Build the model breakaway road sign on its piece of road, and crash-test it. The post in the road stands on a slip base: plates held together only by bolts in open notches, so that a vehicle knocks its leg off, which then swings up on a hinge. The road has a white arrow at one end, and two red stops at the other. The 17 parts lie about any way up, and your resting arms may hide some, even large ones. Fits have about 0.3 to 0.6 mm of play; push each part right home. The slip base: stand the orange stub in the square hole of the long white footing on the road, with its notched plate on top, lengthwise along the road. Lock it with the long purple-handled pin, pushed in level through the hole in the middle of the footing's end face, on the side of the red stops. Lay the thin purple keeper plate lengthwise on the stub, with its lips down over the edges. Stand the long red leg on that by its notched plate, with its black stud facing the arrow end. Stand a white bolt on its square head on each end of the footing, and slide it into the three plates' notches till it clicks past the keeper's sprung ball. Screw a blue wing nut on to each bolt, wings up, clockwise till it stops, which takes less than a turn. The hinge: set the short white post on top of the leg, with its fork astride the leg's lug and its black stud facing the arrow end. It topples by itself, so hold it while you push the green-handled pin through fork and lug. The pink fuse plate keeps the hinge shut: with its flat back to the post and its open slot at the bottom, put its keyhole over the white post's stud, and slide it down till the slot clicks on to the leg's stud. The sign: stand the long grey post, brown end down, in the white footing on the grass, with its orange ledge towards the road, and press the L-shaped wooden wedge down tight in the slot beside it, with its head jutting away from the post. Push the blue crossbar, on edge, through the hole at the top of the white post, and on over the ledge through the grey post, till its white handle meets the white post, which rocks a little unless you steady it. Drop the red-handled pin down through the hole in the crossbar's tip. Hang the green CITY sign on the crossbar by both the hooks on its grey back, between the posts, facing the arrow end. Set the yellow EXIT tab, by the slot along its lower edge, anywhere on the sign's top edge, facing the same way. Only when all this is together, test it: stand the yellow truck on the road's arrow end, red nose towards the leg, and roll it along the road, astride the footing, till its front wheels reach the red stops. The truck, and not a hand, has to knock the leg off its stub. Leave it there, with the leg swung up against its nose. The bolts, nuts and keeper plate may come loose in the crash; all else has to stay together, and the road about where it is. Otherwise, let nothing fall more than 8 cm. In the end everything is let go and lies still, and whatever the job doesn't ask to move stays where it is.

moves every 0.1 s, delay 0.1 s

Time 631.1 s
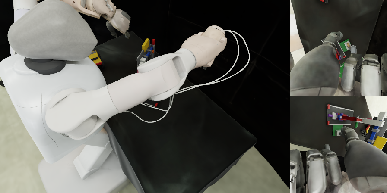C553 R551672422453586481437452439057e511611351 L466655468488585552599515500042e372593471

L491504506496497501500
L491504506496497501506
L490505507496496501506
L490506507495496501500
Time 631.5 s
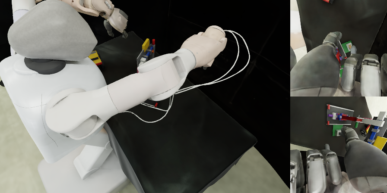C553 R551672422453586481437452439057e511611351 L462657471484588545599516504045e368596472

L490506507495496501500
L489506507495496501500
L489506507495497500500
L490506507496497500507
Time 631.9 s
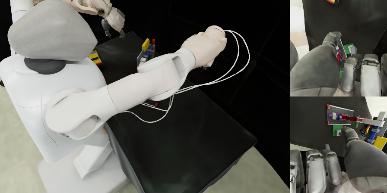C553 R551672422453586481437452439057e511611351 L458659474480591538598518508047e364599472

L491506507496496500507
L490506507495496500500
L489506507495497500500
L490506507496497500500
